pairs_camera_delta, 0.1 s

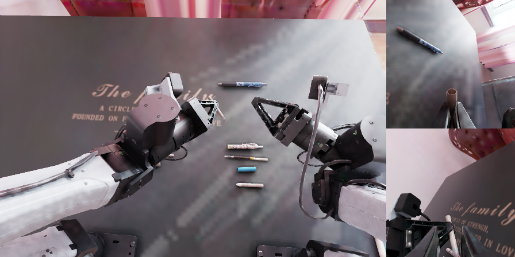R 135 -51 439, -75 -59 31, 47 -14 87, 21. L 40 -49 483, 65 -48 59, 50 -31 -80, 7. Camera 557, -3 -42 -91

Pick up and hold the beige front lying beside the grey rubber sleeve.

R: position x=+0 y=+0 z=+0 grip=+1 | L: position x=+14 y=-29 z=-23 rotation rx=+1.3 ry=+13.8 rz=-10.7 grip=-7
